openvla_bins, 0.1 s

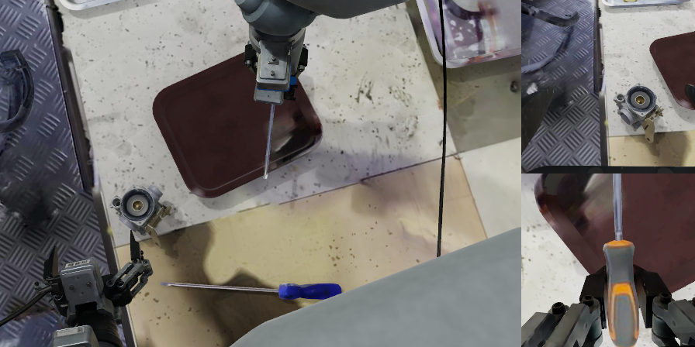R 24 -150 1156, 1 21 98, -100 -9 3, 22. L -225 88 974, -17 -66 73, 98 -20 4, 101. Camera 1200, 0 -22 -97

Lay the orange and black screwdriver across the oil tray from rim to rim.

120 127 127 127 123 103 0 128 128 128 128 128 128 255
